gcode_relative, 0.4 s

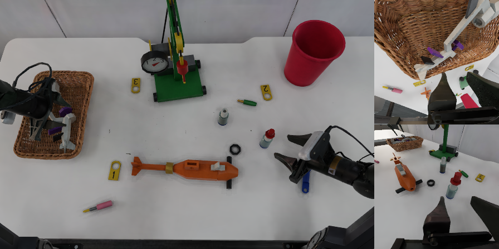R 286 -292 66, 56 65 -51, 76 -65 1, 62. L 374 330 122, 22 -33 -92, 94 -19 29, 48. Camera -8 -24 853, 43 1 -90, -1 -100 -2

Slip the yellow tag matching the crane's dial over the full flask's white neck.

T1 G91 G1 X0.0 Y0.0 Z0.0 A0.0 B0.0 C0.0 S62.0
T2 G91 G1 X44.2 Y-45.0 Z-8.9 A14.3 B-2.1 C-19.2 S47.8
